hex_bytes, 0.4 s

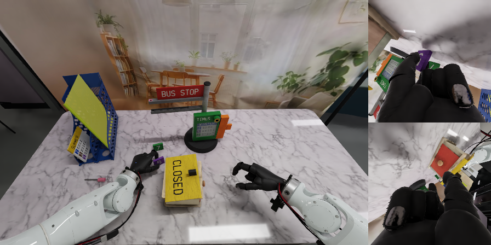R 194 579 250, -97 24 -3, -1 -17 -98, 37, tips 13 -113 201, 16 -163 199, -3 -121 122, 12 -123 89, 27 -118 103. L -125 679 379, 80 52 31, -38 3 92, 21, tips -10 124 214, -17 151 198, -22 118 121, -8 119 114, 8 117 107. Camera 704, 0 73 68, 100 0 0

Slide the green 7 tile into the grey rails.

8008008008008008008FB80080080080080080080080080080080080080080080081A80C63E7FC808805BB4800800800800800800800800800800800800800800800
